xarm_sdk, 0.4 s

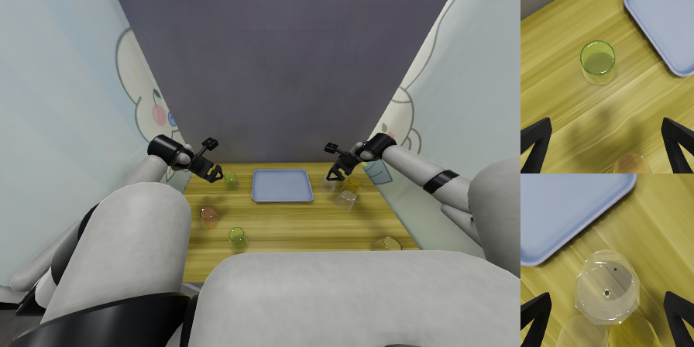R 554 -264 121, 25 31 -92, 78 -63 0, 89. L 509 258 184, 43 -30 -85, -57 -82 0, 89. Base. Camera 67 57 626, 70 1 -72, -1 -100 -2
right.set_servo_cartesian([553.6, -264.5, 120.6, -180.0, -23.2, 50.9])
right.set_gripper_position(844)
left.set_servo_cartesian([508.9, 258.4, 183.7, 179.8, -31.5, -34.7])
left.set_gripper_position(844)
base.move(0.0, 0.0, 0.0)

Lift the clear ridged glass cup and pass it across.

right.set_servo_cartesian([552.8, -264.1, 108.9, -180.7, -22.3, 52.4])
left.set_servo_cartesian([508.8, 258.3, 183.6, 179.8, -31.5, -34.7])
left.set_gripper_position(843)
base.move(-0.3, 0.0, 0.0)
